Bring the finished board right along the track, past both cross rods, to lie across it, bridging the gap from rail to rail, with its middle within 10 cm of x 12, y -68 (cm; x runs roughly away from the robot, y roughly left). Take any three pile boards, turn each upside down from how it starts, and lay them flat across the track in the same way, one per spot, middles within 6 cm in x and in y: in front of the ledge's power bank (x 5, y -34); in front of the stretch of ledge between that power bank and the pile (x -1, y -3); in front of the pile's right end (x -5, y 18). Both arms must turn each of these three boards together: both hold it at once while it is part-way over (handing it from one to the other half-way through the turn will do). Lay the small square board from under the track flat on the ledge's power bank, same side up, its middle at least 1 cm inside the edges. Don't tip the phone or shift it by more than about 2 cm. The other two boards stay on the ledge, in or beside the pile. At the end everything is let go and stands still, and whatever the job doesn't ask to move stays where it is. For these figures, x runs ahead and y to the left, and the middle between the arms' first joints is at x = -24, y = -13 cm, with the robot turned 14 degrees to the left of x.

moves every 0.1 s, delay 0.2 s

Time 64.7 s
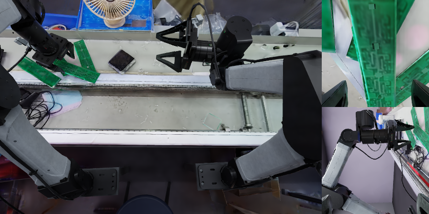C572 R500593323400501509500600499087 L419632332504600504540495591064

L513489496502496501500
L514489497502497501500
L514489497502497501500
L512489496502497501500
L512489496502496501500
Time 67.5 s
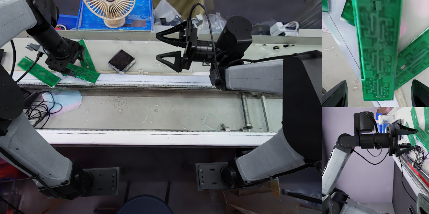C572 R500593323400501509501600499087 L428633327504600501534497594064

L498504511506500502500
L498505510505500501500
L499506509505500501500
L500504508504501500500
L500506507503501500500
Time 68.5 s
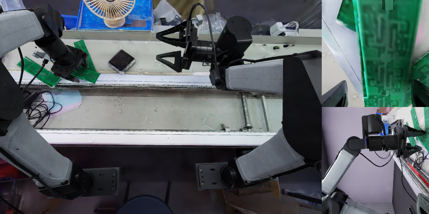C572 R500593323400501509501600499087 L428639327503600504534495594064

L500507505
L500507504
L500507503
L501507503500500500495
L501507502500500500495
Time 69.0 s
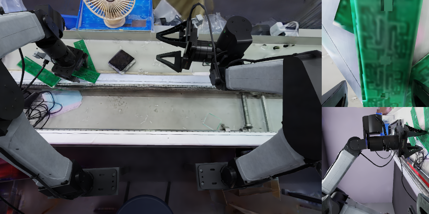C572 R500593323400501509501600499087 L428640328503600505534494594064

L501506501500500500492
L501503501500500500492
L501503499499500500492
L500503498498500499492
L500503497498500499492
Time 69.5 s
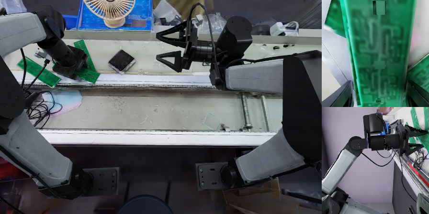C572 R500593323400501509501600499087 L428641329502600507534493594052

L500503496498500500492
L500503496498500500492
L500503496498500500495
L500503496498500500495
L500503496498500500506
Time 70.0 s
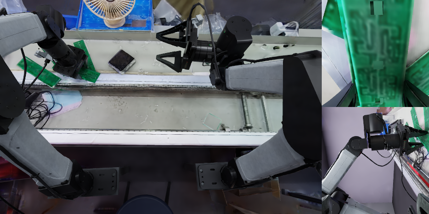C572 R500593323400501509501600499087 L428641329502600508534492594046

L500503496
L500503496
L500503496
L500503496
L500503496
L500503496
L500503496
L500498498
L499493500
L500476503
L500459506499500499500
L513449504506499493500
L525447501513499487500
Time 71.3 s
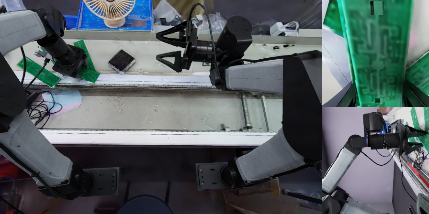C572 R500593323400501509501600499087 L428640329503600504534495594046

L537452492517498482500
L543451492521498479500
L545453498525499478500
L546455504528500478500
L545457507529501478500
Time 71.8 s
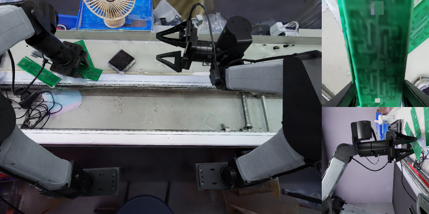C572 R500593323400501509501600499087 L437629324518598512531483593046

L545456509530502477500
L544454510531503477500
L543453510531504477500
L542452510532505478500
L540451510533507478500
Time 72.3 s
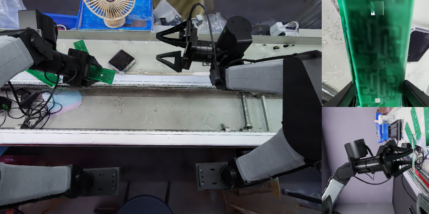C572 R500593323400501509501600499087 L452622318541586532523457587046

L539450510533508478500
L538449509534510479500
L537448509534511480500
L536446507535513480500
L535445506536514481500
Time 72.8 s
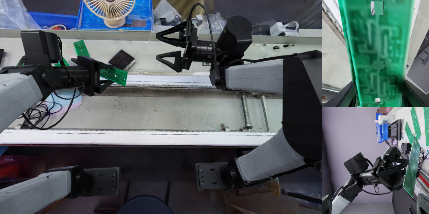C572 R500593323400501509501600499087 L466617315561564547514433573046

L534444504537515482500
L533443503537517483500
L532442502538518483500
L530444500538519484500
L529448496536519486500
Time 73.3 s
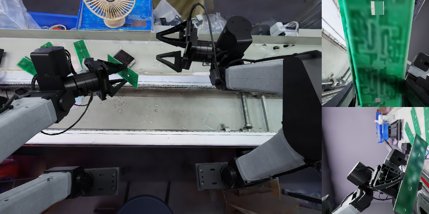C572 R500593323400501509501600499087 L476612314576540551507417555046

L521452496531515490500
L519451495531515491500
L517454494530514492500
L517460492528515493500
L513464491524512495500
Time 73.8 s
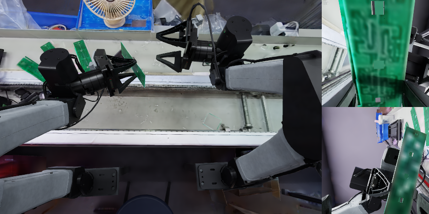C572 R500593323400501509501600499087 L485605314589514544500405531046

L511464491523511496500
L511465491523510496500
L511468491522510496500
L511469492522510496500
L511467492523510496500
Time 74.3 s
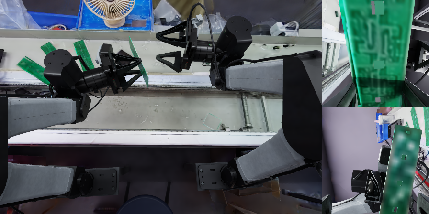C572 R500593323400501509501600499087 L490602313593504535497402519046

L508467493522509497500
L506468494520507498500
L503469495518505499500
L503472496516504499500
L502474497515503499500
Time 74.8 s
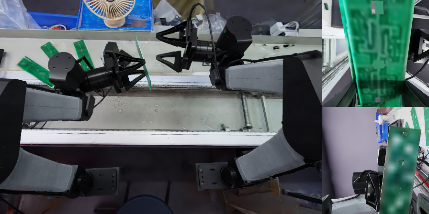C572 R500593323400501509501600499087 L492600312596499529495401512046

L502474497515503499500
L502477497513502499500
L501481497510502499500
L501487497507501500500
L500493499503500500500
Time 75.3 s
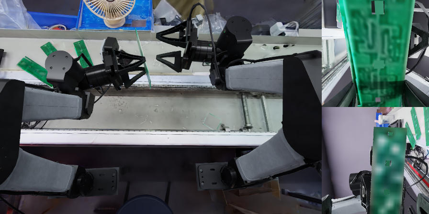C572 R500593323400501509501600499087 L493596312596496526495400503046

hold
L500502501
L500503501
L500503501
L500503501
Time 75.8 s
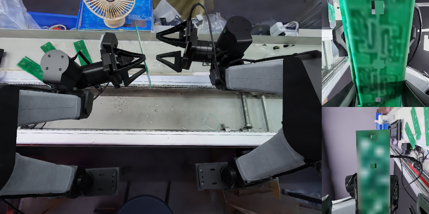C572 R500593323400501509501600499087 L493593311597494525495400498046

L500503501
L500503500
L500502500
hold
hold
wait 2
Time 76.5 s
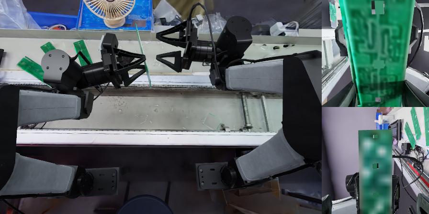C572 R500593323400501509501600499087 L493593311597495525495400499046

R490500501
R480501501
R481501502
R482502505498502500495
R485503507498503500495
R485503508497503500500
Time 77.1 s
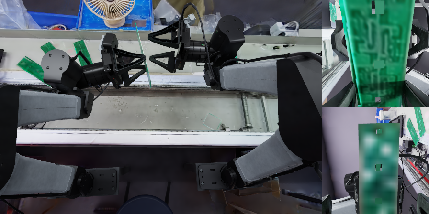C572 R494592322400500506500600501087 L493593311597495525495400499046

R488504506497503500500
R491504507497503500500
R492504507497503499500
R491503507497503499500
R490503506497502500500
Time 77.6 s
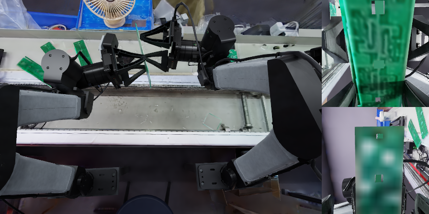C572 R490593323400500507500600501083 L493593311597495525495400499046

R491504506497502500500
R492505506497502500500
R495503505498502500500
R498502505
R499502504
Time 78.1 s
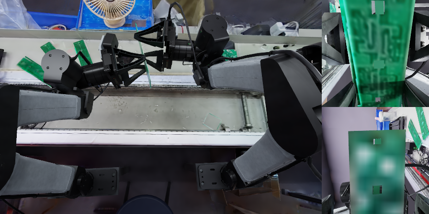C572 R486593323400500507500600500083 L493593311597495525495400499046

R500502504
R500502504498502500460
R499502504498502500460
R500501504498502500470
R500500503500501500488
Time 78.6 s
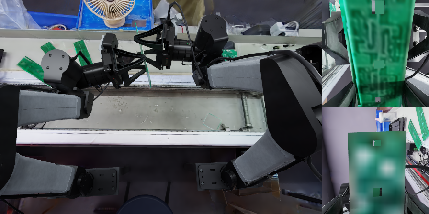C572 R486593324400501508500600499055 L493593311597495525495400499046

R500500503500501500488
R500500503500501500489
R500499502
R500499502
R500499502
R500499502
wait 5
L500501500500500500516
L500501500500500500516
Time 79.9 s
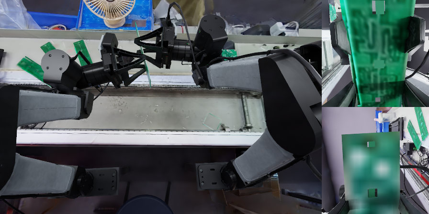C572 R486594324400501508501600498046 L493593311597495525495400498046

L500501500500500500510
R500502494
R500503493499497499490
R500503493499497499490
R514504492500499498490 L492504505498494504500
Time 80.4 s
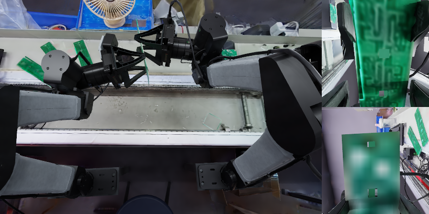C572 R486593326401500512500600499046 L493593311597495526495400499061

R527505490503501497490 L484508509495487508500
R535509488507507492490 L477510512493482512500
R538507490511511489490 L472512516492479515500
R534508489514513485490 L470521519489479518500
R532514491514514482490 L469526520486480520500
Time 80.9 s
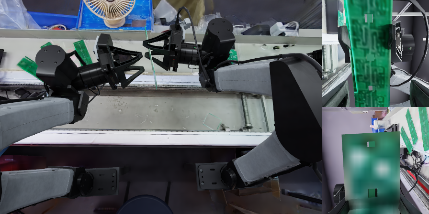C572 R493596324401505515505600499046 L490593312594502534501400502061

R533523492512514479490 L468525520486483523500
R535527493510514477490 L467523517487485524500
R536529492508512475490 L466523514486488526500
R537530490507511474490 L465523511486490526500
R538531488505510473490 L464523510485492527500
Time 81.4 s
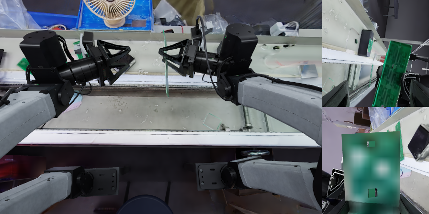C572 R503598321407519531524596513046 L480599319582525551520403516061

R540533486503509472490 L464525509484494527500
R541533486502508472490 L463528508482496527500
R542533485501507471490 L462528506482498527500
R543533483499505471490 L460525506483500527500
R543532482498504471490 L460524505483502527500
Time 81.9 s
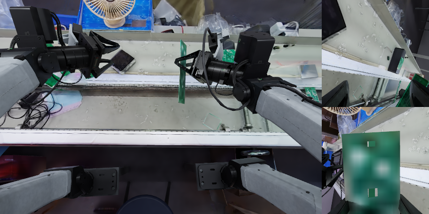C572 R517605319421542546553583516046 L468605326565556552545417534061

R544531482496504472490 L459523505482503527500
R543528482496503472490 L459522504482504526500
R543525483496502473490 L457522503481505526500
R544523484495502473490 L456521502481506526500
R544521485495502474490 L456521502481507526500
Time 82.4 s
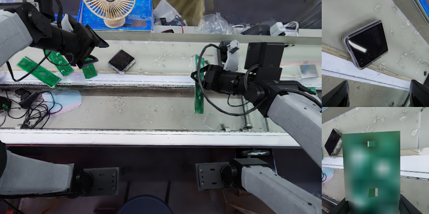C572 R534617313445568549581558509046 L454613333542583537569445547061

R544519485494502475490 L455520501480507525500
R544517486494502476490 L455520500480508525500
R544517486494501477490 L454519499479508524500
R544517487493501477490 L459525496481508521500
R544518486491501478490 L464530493483507518500
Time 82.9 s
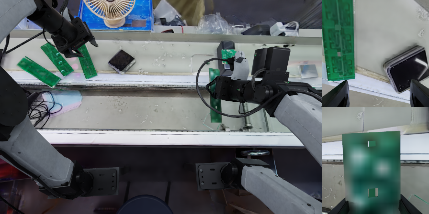C572 R548625308467583545594535503046 L441620340520596520584473548061

R531514488492501484490 L475523488486504512500
R528514489492500486490 L483512489491502508500
R525513491493500487490 L488500492495501505500
R525515491493501488490 L490496494497501503500
R519511492495501491490 L492496494497500503500
